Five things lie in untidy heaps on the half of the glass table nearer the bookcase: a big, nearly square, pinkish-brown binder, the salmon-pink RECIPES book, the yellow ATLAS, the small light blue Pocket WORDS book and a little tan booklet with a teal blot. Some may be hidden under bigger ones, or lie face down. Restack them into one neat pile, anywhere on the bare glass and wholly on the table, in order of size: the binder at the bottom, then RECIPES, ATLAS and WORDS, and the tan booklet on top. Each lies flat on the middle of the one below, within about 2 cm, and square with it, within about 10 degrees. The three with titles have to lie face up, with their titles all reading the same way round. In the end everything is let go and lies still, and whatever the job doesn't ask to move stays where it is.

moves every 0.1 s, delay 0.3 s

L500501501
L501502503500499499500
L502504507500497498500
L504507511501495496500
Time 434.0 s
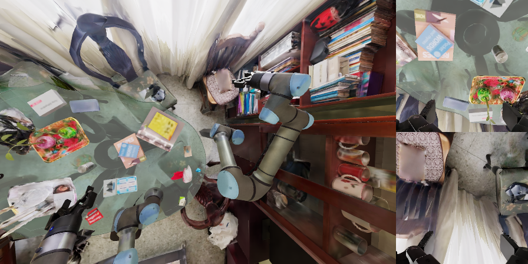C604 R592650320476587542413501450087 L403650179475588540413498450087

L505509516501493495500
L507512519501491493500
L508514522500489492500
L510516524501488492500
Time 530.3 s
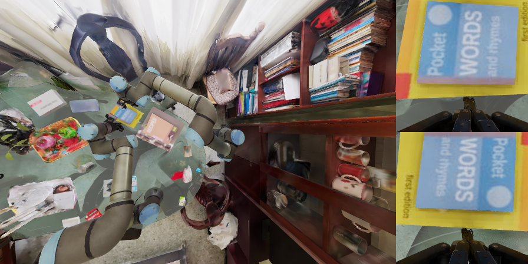C604 R428749292491598485413500549000 L407748255509598515587500451000

R499502498 L501502501
R500502498 L501502501
R499502498 L501501502
R499502497 L502501502
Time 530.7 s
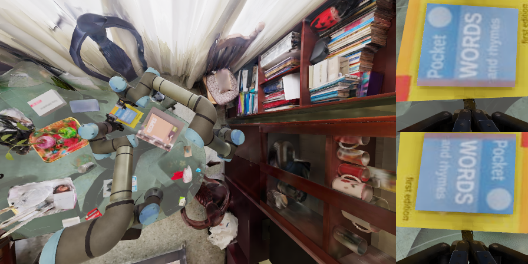C604 R428749292491599485413500549000 L407749255509598515587500451000

R499502497 L502501502
R499501496 L502501503
R498501495 L502501503
R498501495 L502501503
R498501495 L502501502
R498501495 L503501502
R498501495 L503501502
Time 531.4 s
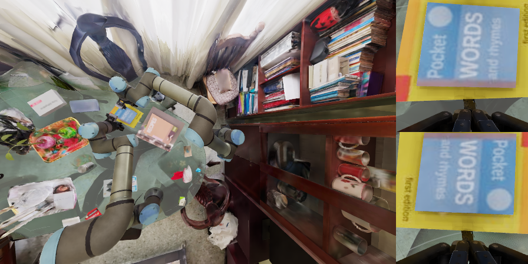C604 R428749292491599486413500550000 L407749256509599515587500451000

R498501495 L503501502
R499501495 L502500502
R499501495 L502500502
R498501495 L502501502
R498501495 L503501502
R498501495 L503501502
R498497494 L503498503
R498494494 L503495503
R498490494 L503491503
R497486495 L502487503
R498482495 L503483503
R499480494 L504481503
R503478493 L507479501
R505478492 L509479500
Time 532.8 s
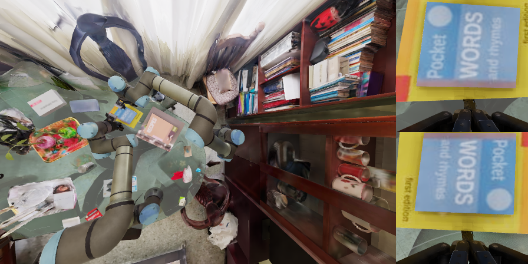C604 R428746292492599485413500550000 L407746256509599514587499451000

R509479490 L514479498
R511480489 L517480497
R514482488 L519482496
R514483488 L519483496
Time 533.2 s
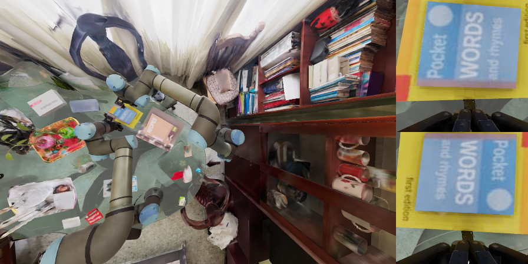C604 R429739291492599486413500550000 L409739255509599514587499451000

R508489490 L513490498
R502494493 L507495501
R497498495 L503499503
R497499495 L503499503
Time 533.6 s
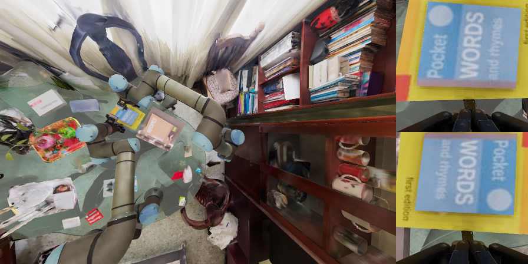C604 R435734289492599486413500550000 L414734252509599514587499451000

R498499495 L503499503
R498499495 L503499503
R498499495 L503499503
R498498495 L503499503
R498499495 L503499503
R500499494 L505499502
R502499493 L508499501
R506498491 L512499499
R508497490 L514498498
R511498489 L516498497
R512498489 L517498497
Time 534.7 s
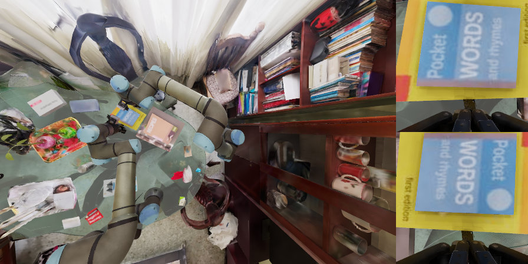C604 R436733288492599486413500550000 L416733252509599514587499451000

R510498490 L515498498
R510498490 L515498498
R510498490499498500500 L516497498
R513499489 L518498497
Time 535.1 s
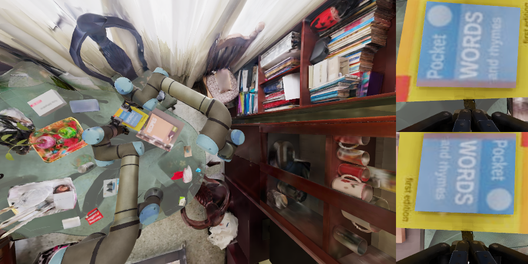C604 R441733286492599486413500550000 L421733249509599514587499451000

R507498492 L513497499
R508499491 L512498499
R508498491 L514497499
R513498489 L518498497501500500500
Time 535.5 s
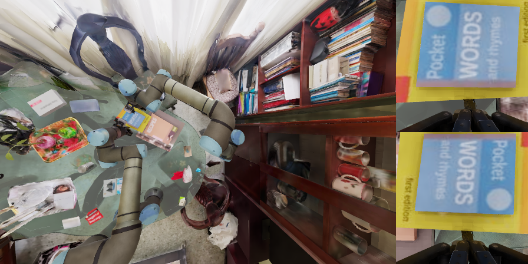C604 R445733284493599485413501549000 L425733247509599514587499451000

R507498491 L513498499
R508498491 L512498499
R509499490 L513498499
R513499489 L518498497502500500500
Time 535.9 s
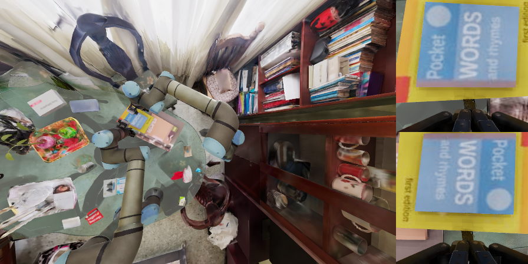C604 R449733282493599485413501549000 L430733245508599513588499452000

R507498492 L513498499
R507498491 L513497499
R509498490 L513497499
R513499489499498501500 L517497497
